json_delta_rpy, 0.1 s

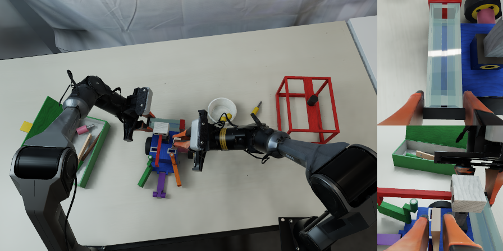R 273 21 144, 23 88 -41, 97 -22 5, 6. L 367 100 73, -13 -55 -82, -97 23 0, 31. Camera 9 -5 867, 39 -1 -92, -12 -99 -4

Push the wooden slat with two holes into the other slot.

{"right": {"position": {"x": -0.7, "y": -0.1, "z": -0.2}, "rotation": {"roll": -0.2, "pitch": -0.1, "yaw": -0.1}, "grip": 0.00}, "left": {"grip": 0.00}}
